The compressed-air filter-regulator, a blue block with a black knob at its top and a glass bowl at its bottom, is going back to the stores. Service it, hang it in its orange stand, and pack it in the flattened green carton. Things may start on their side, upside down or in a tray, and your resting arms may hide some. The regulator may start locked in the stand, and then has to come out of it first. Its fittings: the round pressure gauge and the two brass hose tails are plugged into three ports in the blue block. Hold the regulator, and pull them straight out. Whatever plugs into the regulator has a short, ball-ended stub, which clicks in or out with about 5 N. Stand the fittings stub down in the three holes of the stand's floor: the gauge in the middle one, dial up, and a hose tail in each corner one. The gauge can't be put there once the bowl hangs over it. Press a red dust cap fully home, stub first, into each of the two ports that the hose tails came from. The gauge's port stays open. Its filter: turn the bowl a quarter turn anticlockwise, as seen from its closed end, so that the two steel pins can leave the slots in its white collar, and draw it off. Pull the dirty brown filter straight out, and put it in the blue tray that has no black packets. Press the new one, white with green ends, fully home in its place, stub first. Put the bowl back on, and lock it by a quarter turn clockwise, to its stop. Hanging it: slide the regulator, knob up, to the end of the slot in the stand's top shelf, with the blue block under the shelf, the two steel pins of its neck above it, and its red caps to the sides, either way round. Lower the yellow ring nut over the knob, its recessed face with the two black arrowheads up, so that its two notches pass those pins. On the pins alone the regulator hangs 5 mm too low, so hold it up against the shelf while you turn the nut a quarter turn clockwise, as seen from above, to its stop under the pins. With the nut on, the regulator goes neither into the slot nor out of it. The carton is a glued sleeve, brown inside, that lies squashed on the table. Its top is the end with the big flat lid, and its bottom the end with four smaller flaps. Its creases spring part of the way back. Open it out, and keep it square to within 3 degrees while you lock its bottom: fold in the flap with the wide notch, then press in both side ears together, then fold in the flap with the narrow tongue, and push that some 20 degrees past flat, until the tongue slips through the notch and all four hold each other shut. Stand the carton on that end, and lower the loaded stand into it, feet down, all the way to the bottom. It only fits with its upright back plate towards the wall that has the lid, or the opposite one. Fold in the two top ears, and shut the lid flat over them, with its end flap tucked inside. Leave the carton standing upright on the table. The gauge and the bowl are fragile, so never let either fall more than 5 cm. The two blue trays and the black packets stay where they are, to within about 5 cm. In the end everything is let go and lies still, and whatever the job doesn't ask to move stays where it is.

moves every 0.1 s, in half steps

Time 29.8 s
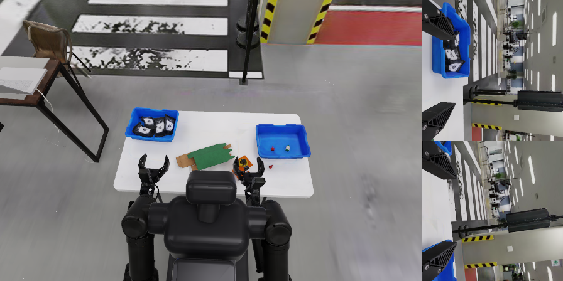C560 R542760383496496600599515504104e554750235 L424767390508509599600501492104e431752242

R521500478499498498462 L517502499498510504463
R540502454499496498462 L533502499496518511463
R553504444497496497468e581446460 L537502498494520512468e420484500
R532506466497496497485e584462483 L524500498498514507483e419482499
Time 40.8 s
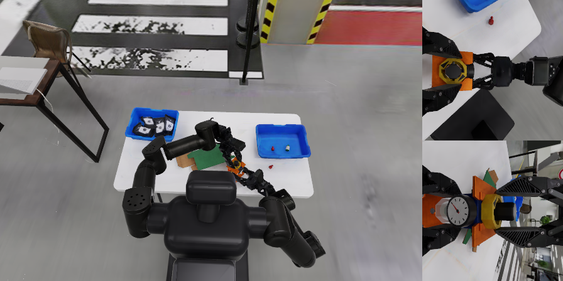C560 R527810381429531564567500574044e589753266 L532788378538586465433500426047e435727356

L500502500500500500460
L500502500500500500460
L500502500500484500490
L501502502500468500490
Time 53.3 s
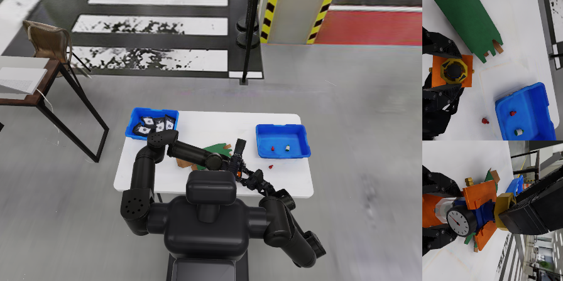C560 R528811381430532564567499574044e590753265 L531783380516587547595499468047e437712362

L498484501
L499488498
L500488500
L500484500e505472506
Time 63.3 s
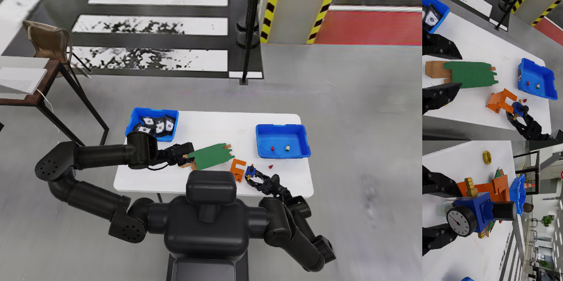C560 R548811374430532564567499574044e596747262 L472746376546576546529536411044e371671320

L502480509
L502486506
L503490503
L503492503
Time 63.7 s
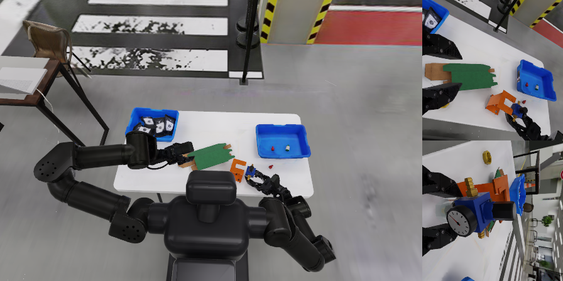C560 R548811374430532564567499574044e596747262 L472745376546576547529537412044e371671319

L503492503
L503492503
L503496503
hold
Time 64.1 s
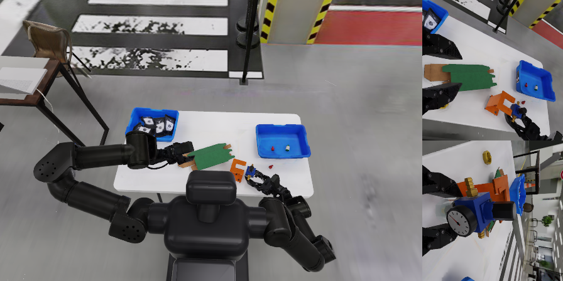C560 R548811374430532564567499574044e596746261 L473744377546575547529538412044e372671320

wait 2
R509472498 L514522514500502500500
R518444493502498499490 L527544527502504499500
R518438493 L523558525
R507442484506494485490 L509544508
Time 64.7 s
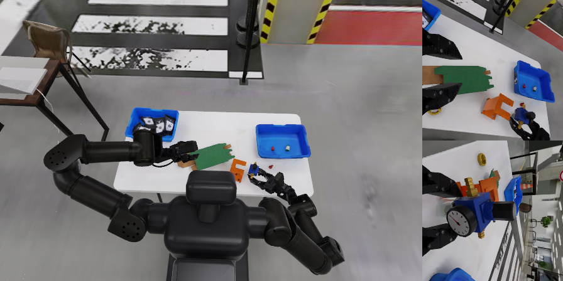C560 R551801373430533563566497575044e601740259 L478750382548574548528539412044e375670326

R498438476510490471490 L500520500
R495456481506492479490 L497508497
R491464479506490479490 L496508498
R490464475508488468490 L497508497
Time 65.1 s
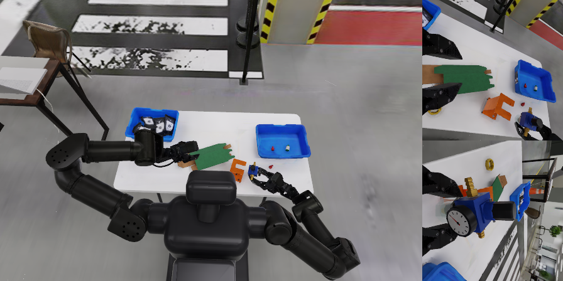C560 R550792368433542561559481579044e608729255 L478751382547574548528539412044e376671327

R481448480512486464490 L497508497
R476450481512486464490 L497506497
R468454492511486466490 L499504498
R457456504512486467490
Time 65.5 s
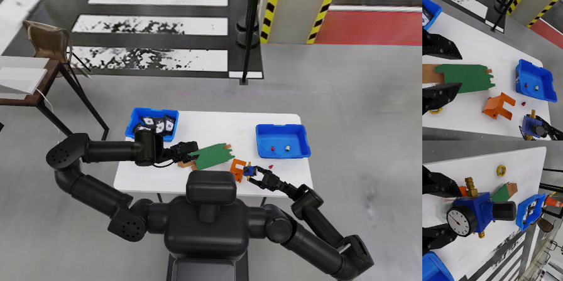C560 R546784366440555558543461581044e613719255 L477752382547574547528538412044e376671327

R447460520512488470490
R439470529511490473490
R443474528511490478490
R443482531506490482490
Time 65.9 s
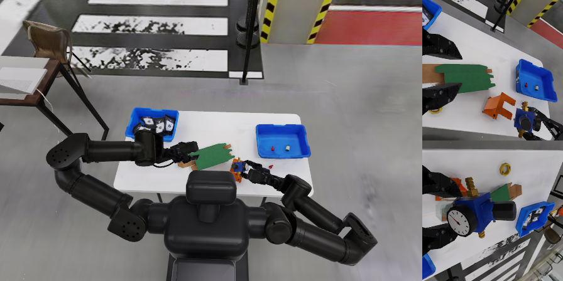C560 R535779372447562558530450581044e618715269 L477752382547574547528538412044e376671327

R442486540506492482490
R443484544509490480490
R457488530506494488490e476572540
R445480537508494491490e462586549
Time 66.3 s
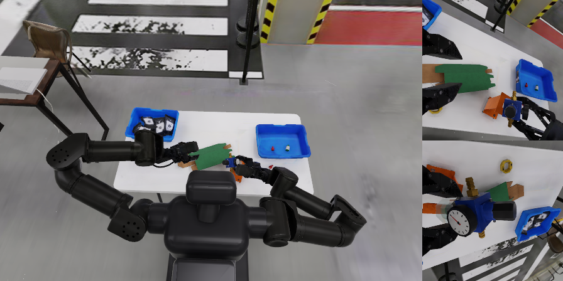C560 R527778378451566557520445581044e617722285 L477752382547574547528538412044e376671327

R443484544509494485490
R433482544509492485490
R453484528506494492490
R460488530505496491490
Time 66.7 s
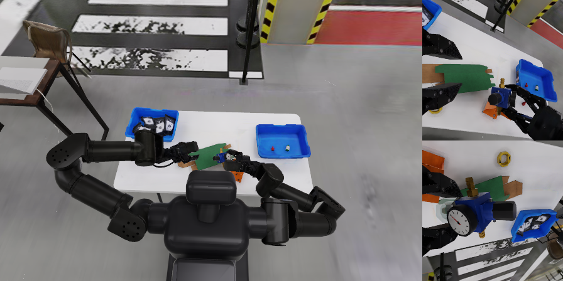C560 R517775385455568558511440579044e609734298 L477752382547574547528538412044e376671327

R454492542505496483490
R440484544506492485490
R460488530507494489490
R470492527506498492490
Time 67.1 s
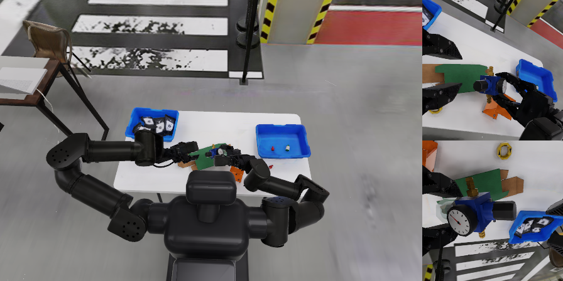C560 R508774392459570558503437578044e601738313 L477752382547574547528538412044e376671327

R472494526504498492490
R472490526504496492490
R481492524505498493490
R484494518505500493490
